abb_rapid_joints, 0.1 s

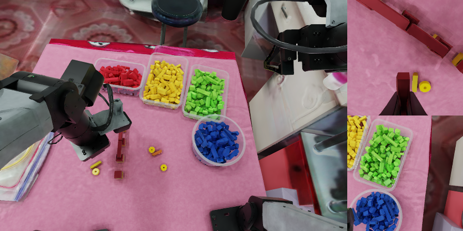R joints -12 77 99 -83 -5 -10, 280 -277 313, 48 -1 -88, -1 -100 0, 98. L joints -20 84 58 -62 0 41, 231 148 89, 2 -1 -100, -87 -49 -2, 9. Camera 66 12 560, 43 -15 -89, -14 -99 9
T_ROB_R: MoveAbsJ [-12.4,77.5,98.8,-83.0,-5.3,-10.2], vmax, fine, tool0;
T_ROB_R: g_MoveTo 98.2;
T_ROB_L: MoveAbsJ [-20.0,84.1,57.7,-62.1,0.1,41.0], vmax, fine, tool0;
T_ROB_L: g_MoveTo 9.0;

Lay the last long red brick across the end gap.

T_ROB_L: MoveAbsJ [-28.9,78.5,54.2,-62.4,1.0,0.8], vmax, fine, tool0;
T_ROB_L: g_MoveTo 3.1;
